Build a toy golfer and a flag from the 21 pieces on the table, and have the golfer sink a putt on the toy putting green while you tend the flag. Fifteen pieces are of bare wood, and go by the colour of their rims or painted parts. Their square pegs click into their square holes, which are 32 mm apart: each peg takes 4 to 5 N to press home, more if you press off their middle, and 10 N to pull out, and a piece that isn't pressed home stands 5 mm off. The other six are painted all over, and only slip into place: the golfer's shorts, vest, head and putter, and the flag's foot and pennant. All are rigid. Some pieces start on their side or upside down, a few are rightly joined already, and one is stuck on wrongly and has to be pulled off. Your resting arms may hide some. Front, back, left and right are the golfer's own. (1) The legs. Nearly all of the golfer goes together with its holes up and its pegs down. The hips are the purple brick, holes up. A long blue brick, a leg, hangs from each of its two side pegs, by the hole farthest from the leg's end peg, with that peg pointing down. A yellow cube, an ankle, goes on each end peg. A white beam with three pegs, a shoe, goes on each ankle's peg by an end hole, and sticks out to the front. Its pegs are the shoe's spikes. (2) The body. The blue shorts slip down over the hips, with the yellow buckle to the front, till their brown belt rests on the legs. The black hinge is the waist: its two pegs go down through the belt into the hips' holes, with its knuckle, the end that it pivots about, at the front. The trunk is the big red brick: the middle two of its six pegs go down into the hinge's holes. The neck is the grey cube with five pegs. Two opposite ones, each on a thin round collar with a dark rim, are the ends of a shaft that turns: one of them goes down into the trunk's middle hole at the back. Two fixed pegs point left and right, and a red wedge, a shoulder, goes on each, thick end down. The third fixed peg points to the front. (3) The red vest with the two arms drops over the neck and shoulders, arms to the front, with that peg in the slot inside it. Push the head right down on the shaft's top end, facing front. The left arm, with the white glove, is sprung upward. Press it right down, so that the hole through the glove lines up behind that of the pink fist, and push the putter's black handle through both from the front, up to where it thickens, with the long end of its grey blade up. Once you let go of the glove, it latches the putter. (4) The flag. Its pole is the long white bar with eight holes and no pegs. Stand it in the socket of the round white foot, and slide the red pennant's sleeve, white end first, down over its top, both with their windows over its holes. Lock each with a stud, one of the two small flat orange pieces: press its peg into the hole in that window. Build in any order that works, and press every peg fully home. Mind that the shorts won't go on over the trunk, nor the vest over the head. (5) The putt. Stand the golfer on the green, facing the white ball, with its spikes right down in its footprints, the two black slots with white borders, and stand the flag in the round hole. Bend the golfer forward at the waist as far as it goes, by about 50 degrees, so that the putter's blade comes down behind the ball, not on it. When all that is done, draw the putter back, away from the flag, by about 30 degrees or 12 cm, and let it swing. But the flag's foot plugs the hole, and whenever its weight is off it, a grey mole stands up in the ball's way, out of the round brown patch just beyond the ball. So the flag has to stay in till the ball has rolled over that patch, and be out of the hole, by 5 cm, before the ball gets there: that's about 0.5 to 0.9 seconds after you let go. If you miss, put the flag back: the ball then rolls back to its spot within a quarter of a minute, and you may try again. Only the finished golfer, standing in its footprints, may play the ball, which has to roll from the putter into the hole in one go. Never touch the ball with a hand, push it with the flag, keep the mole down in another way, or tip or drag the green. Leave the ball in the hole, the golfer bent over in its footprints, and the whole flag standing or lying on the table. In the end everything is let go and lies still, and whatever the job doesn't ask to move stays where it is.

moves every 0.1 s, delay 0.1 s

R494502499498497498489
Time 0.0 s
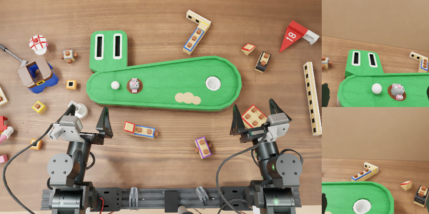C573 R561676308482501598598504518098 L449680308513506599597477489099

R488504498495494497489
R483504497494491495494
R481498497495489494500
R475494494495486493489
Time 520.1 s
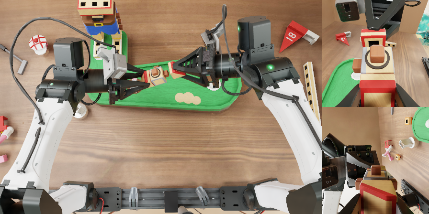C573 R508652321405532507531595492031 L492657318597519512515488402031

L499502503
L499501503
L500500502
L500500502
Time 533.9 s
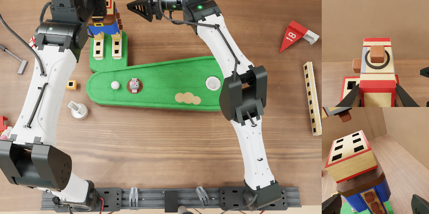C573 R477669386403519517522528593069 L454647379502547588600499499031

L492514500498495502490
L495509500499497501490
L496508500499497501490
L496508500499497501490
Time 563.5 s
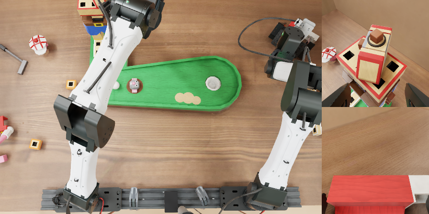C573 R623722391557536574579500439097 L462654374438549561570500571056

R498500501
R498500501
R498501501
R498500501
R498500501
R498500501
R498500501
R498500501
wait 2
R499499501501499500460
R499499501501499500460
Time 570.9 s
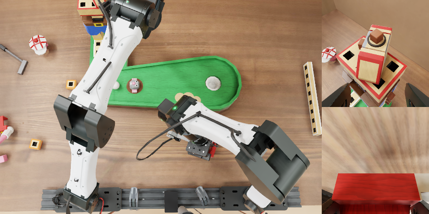C573 R539714285546588486535497594066 L462654374438549561570500571056

R502511494497496498490
R503512493497496498490
R504511493497497498490
R505508492497497498490
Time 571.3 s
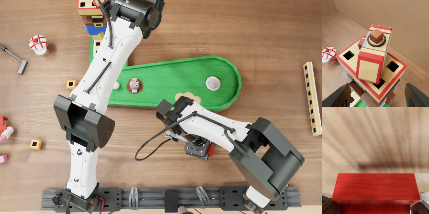C573 R538716285546588486534497594066 L462654374438549561570500571056

R506506492497497498490
R506505492497497498490
R506505492497497498490
R506505492497497498490
R506505492497497498490
R506505493497497498490
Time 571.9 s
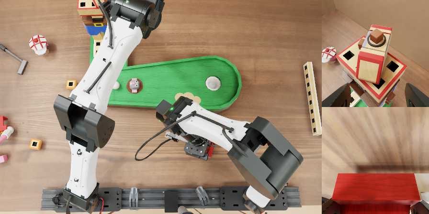C573 R539717285547587485534498594066 L462654374438549561570500571056

R504504494498498499490
R502502497
R501502498
R501501498
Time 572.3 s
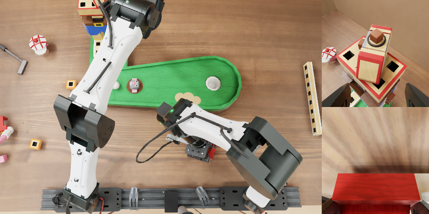C573 R539718284547587485533499594066 L462654374438549561570500571056

R501501498
R501501498
R501501498
R502501498
R501501499
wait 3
R501503500
R501506499
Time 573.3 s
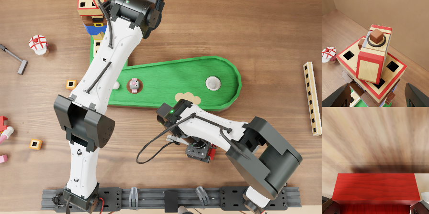C573 R539718284547587485532499595066 L462654374438549561570500571056

R502507499
R502507499
R502508499
R502506499
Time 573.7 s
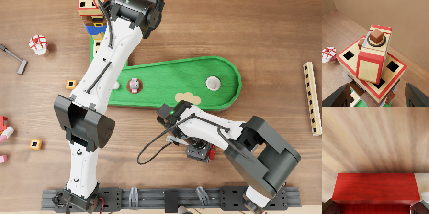C573 R539720284547587485532499595066 L462654374438549561570500571056

R502504498
R500500500500500500490
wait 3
R500501500500500500525
R500500500500500500525
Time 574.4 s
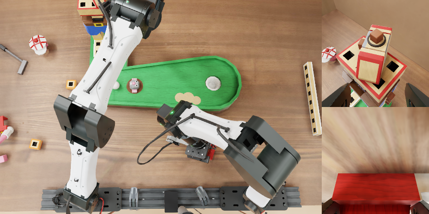C573 R539720284547587485532499595073 L462654374438549561570500571056

R500500500500500500517
hold
hold
hold
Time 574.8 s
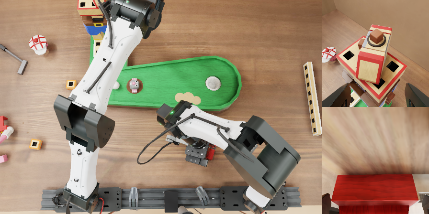C573 R539720284546587486532499595090 L462654374438549561570500571056

R493488504501501501500 L492498501
R485476508502501502500 L483495501500500499500
R483477509503501503500 L485495499
R481476510504501504500 L483493500
R484472507503502503500 L485493501
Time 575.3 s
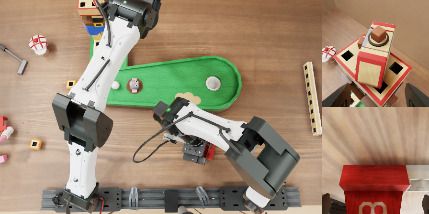C573 R537716285547587485531499595090 L460657375438550560570500571056

R486477506503502503500 L488501507499501500500
R489487506504502504500 L490507511497501501500
R495492503503502503500 L496506514497501501500
R496493503502502502500 L501505516498502501500
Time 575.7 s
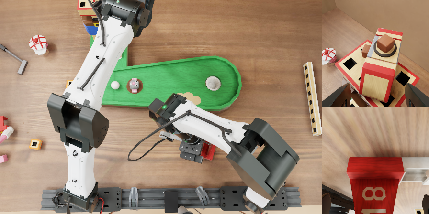C573 R534712285547587485531499595090 L457657377438550560569499572056

R496493502502502502500 L508505514498502501500
R497494502502502502500 L512503510
R497494502502501502500 L513497504
R497494502 L511492498501501501500
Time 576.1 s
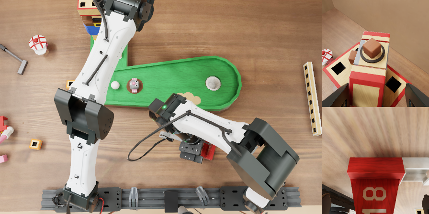C573 R534712285547587485531500595090 L458658380438551559570502572056

R498495502 L511489492
R499496501502501501500 L509487489
R499496501 L504487489
R499496501 L503486489
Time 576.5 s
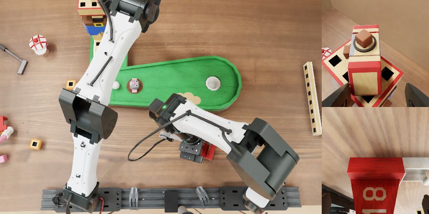C573 R534712285547587485531500595090 L462658379439551560571503570056

R499497501 L503485489
R500497501501501500500 L504484488
R500498500 L504483487502499500500
R500498500 L503482487
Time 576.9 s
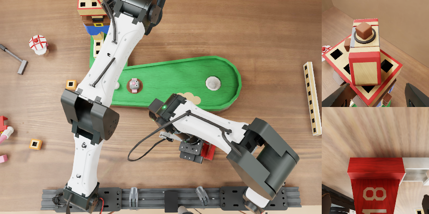C573 R534712285547587485531499595090 L463659376438552559571505570056

L504479489504499499500
L503479492505499499500
L502479494506499499500
L500481496505499499500
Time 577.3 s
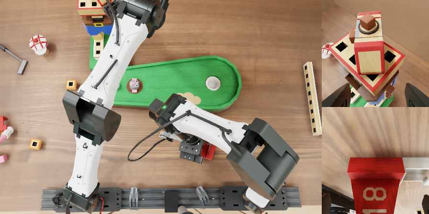C573 R534712285547587485531499595090 L465659374438553558571506570056

L499481496504499499500
L499481496504499499500
L500484498505499499500
L500489498503500500500
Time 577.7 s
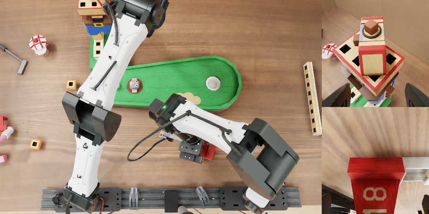C573 R534712285547587485532499595090 L464656374438552558570504571056

L500490498
L500491498
L500491498
L500491497
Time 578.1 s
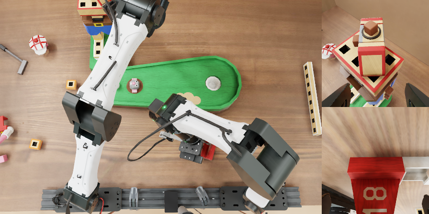C573 R534711285547587485532499595090 L465656374438552559570503571056

L500491497
L500491497
L499491497
L499490497
L500490497
L500490497
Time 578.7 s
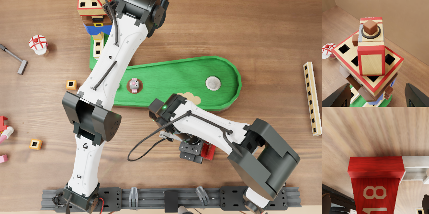C573 R534711285546587485532499595090 L465656374438552559570503571056

L500490497
L499490497
L499490497
L500490497
L499490497
L499490497
L500490497
L500490497
L500490497
R503493513501505503487 L499490497
R506486526503510506487 L499490497
R505482533504513509493 L500490497
R507479537506513510485 L500490497
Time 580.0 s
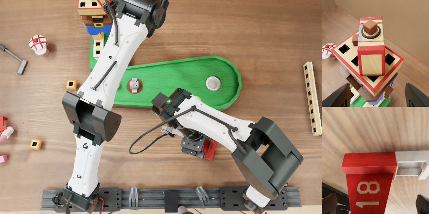C573 R536708290542589483541498591078 L465656374438552559570503571056

R509477536506512510486 L499490497
R510478534505512509493 L499490497
R513477533506512509486 L500490497
R515477532506512509486 L499490497
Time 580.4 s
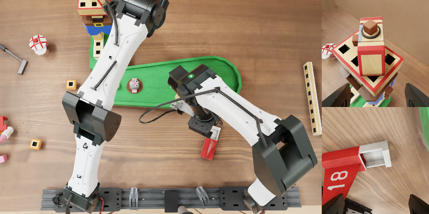C573 R540701301531594484554497584057 L465656374438552559570503571056

R517475532507512509493 L500490497
R520473531508511508500 L500490497
R522473529508511507500 L499490497
R524473528508511507500 L499490497
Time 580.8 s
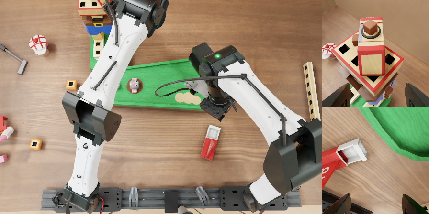C573 R547693310522597487566495575051 L465656374438552559570503571056

R517481521507508506500 L499490497
R517483517506507505500 L507497490499503500506
R518482516506507504500 L514504482495505499506
R523479519507508505500 L520508476493508499500
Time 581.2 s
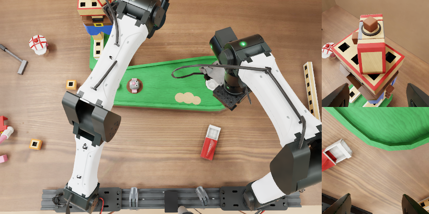C573 R553687315516598491574494567051 L466659372438553558571507570061

R525478519508509505500 L523507474492509497500
R529483520507510504500 L525506472492510496506
R533489522507511504500 L527506470491511495506
R535493523506511504500 L529508468491512495500
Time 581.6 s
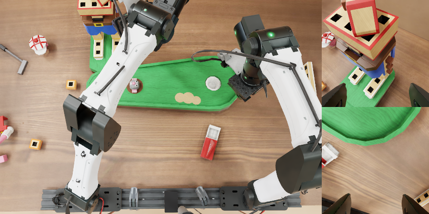C573 R563682320512599496582493557051 L474665364445560557578513561066

R537502522504511503500 L529508468490512494506
R537509522503510503500 L529508469490512494506
R538517522501510503500 L528508470490512494500
R528516518500507503500 L520504477492509496500
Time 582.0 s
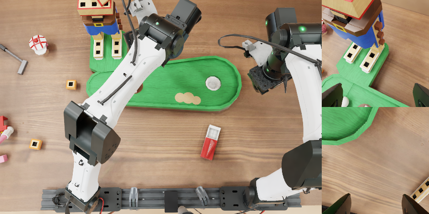C573 R576682324509600498589493544051 L484670355455569556585515550072

R529517516500507503500 L520505476492509496500
R532517515501508503500 L522506474491510496500
R540520515501510503500 L526509470490512496500
R531519512500507502500 L521504476492510496500
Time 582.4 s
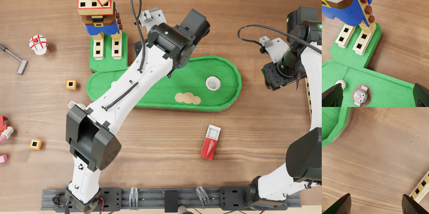C573 R586686327507600499594494535051 L491675348461575553590517541072

R531520509500507502500 L521505476492510496500
R535521508500508502500 L522506474491511496500
R542524505499510503500 L526508469490512496500
R533523503498507503500 L521505475492511496500
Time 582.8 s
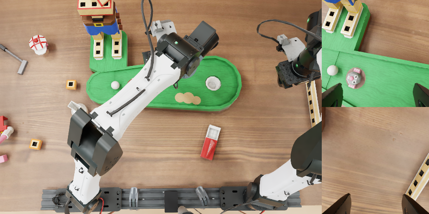C573 R597689328506600500597494525051 L498679341469581550594517531072

R532522502499506503500 L521506475491510496500
R535522502500507503500 L522509473490511497500
R541526499500509503500 L527512470489512496500
R532523499499507503500 L522511475490511497500
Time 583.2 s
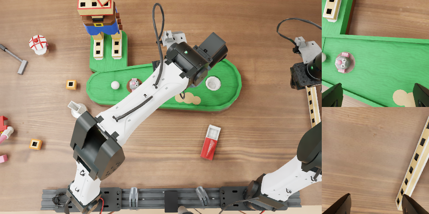C573 R608693327505600501599495515051 L506683334476586545596516521072

R529524496499506503500 L521512475489511498500
R531526494499507503500 L522516473488511498500
R536530491499508504500 L527521469487512498500
R528529490498506504500 L522520474489510499500
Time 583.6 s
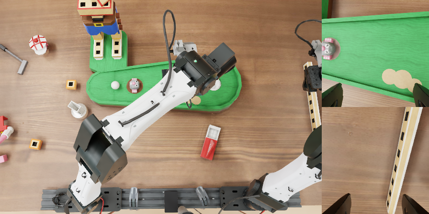C573 R616696326505600502600495508051 L512686328483590540598514512072

R520531490497504504500 L523521474488511499500
R517533491497504505500 L525523473487512499500
R517536490496504505500 L530524469486514498500
R514540490496504505500 L534523467486515497500
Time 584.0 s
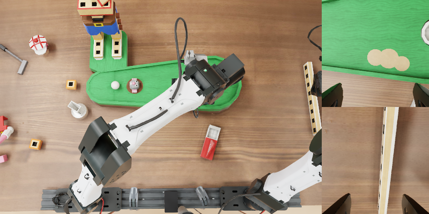C573 R624701324503600502600497501051 L519690320489594533599511501072

R508540492495502505500 L537520468487515496500
R503539493495501505500 L538519469487514495500
R503530495497500504500 L538518470487514495500
R503521496498500504500 L538518469487514494500
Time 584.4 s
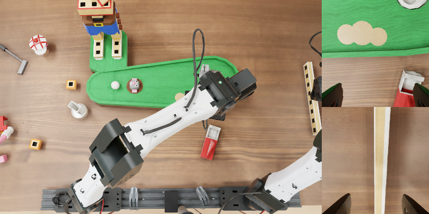C573 R626709322501600500600499499051 L530697309495598520599508485072

R503515498499500503500 L534517471488513495500
R503513499 L529519474489512496500
R504512499 L524519479490510497500
R504512499 L519518483492508497500
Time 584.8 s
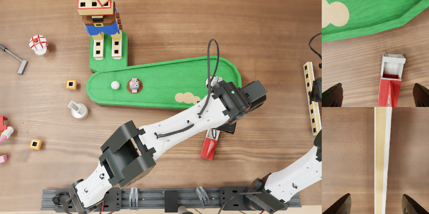C573 R626710322501600500600499499051 L538703301499600510597503475072

R504511500 L516514488494507498500
R504511500 L511513491495505499500
R505511500 L507515493496504500500
R505511501499501501500 L506515495497504500500
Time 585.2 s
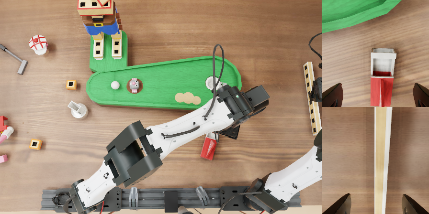C573 R626710322501600500600499499051 L540706299501600506596501472072

R505510501 L504515494497504501500
R505510500 L501517492496503502500
R505510501 L500519492496503502500
R505510501 L500519492496503503500
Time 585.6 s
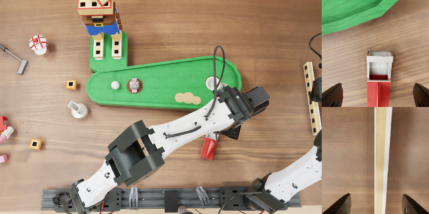C573 R626710322501600500600499499051 L541708299502600506596500471072

R505510501 L500516493496503503500
R505510501 L501513494496503502500
R505510501 L501510494497503501500
R505508501 L501508494497503501500
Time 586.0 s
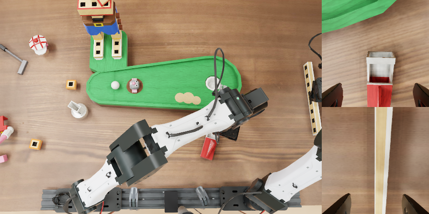C573 R626711322500600499600500499051 L541710298501600505596501471072

R505504501 L501508494497503501500
R504501502 L501508495497503501500
R502500502 L501508495497503501500
R501500502 L501508495497503501500
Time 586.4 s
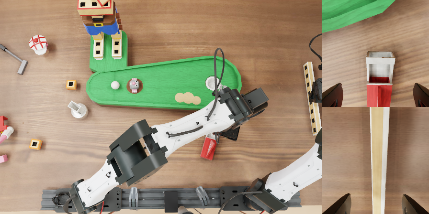C573 R627712322499600498600501498051 L541710298501600505596501471072

R501500502 L501508495497503501500
R501500502 L501508495497503501500
R501500502 L501507495498502501500
R501500502 L500505497
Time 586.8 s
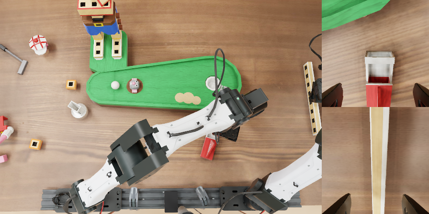C573 R627712322499600498600501498051 L541712297500600503595501470072

L500502498
hold
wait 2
R500506500 L500514498
R501511499 L500524497498500501500
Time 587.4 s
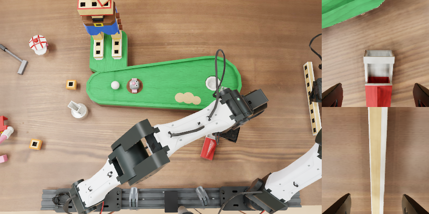C573 R628712323500600500600500498051 L542713297501600503595500469072

R499511497 L498522495
R496514493 L498521497
R495516492498500502500 L500518499
R494518490497500503500 L500517499
